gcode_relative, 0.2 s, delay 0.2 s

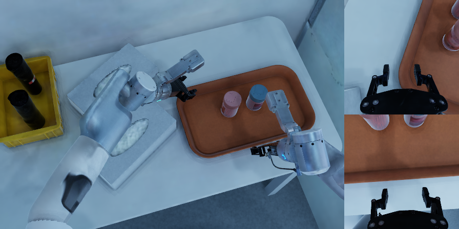R 360 -292 73, 37 0 -93, 1 -100 0, 63. L 595 -127 71, 33 -60 -73, -92 -38 -10, 43. Camera 97 38 1049, 39 -9 -92, -24 -97 0

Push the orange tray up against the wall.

T1 G91 G1 X-0.4 Y2.4 Z-0.1 A0.4 B0.9 C0.1 S63.4
T2 G91 G1 X0.0 Y0.0 Z0.0 A0.0 B0.0 C0.0 S44.3
